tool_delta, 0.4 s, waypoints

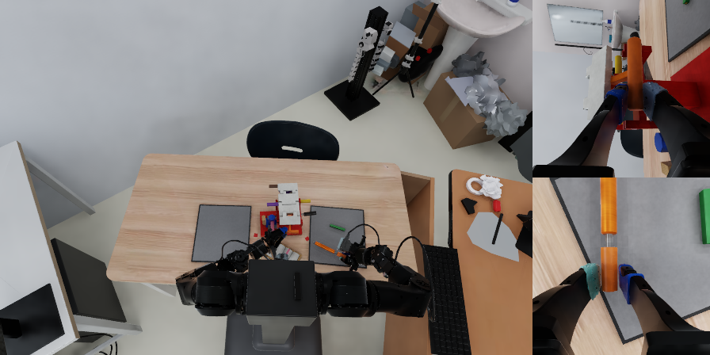R 269 1187 300, -44 86 25, 47 -1 88, 14. L 47 1115 373, 79 13 60, -1 98 -19, 13. Camera 1246, -2 88 47, 100 2 0

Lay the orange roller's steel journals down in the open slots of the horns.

R533519483468514461486 L500500500500500500487
